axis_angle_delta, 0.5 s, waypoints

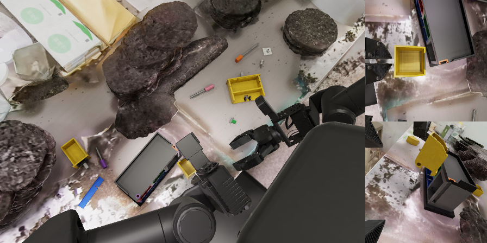R 185 -146 97, 32 82 -47, 44 -57 -69, 107. L 203 -28 178, 23 -5 -97, -16 -99 1, 8. Camera 178 68 946, 22 -23 -95, -72 -69 0

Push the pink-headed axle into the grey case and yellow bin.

right position: 0.0 0.0 0.0; gripper: 10.8
left position: 0.8 0.2 -7.4; rotation: 0.03 -0.06 1.00 7.8; gripper: 0.0
